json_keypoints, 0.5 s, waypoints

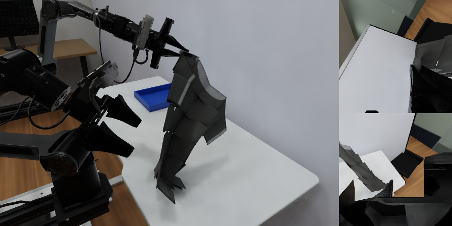R 102 -384 347, 66 -48 -58, -54 -84 8, 100. L 342 -212 432, 50 -84 -23, -39 2 -92, 12. Camera -19 -734 602, 45 74 -50, 85 -52 0
{"right": {"points": [23.1, -326.8, 417.4, 134.3, -334.2, 342.7, 69.4, -434.4, 352.1]}, "left": {"points": [281.6, -112.0, 459.0, 335.3, -212.0, 417.0, 347.7, -212.6, 446.0]}}

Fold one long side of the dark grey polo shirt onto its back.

{"right": {"points": [25.4, -330.6, 418.3, 136.6, -345.2, 344.7, 65.7, -441.3, 354.1]}, "left": {"points": [298.3, -117.1, 514.5, 331.1, -232.7, 506.2, 338.0, -230.3, 524.8]}}
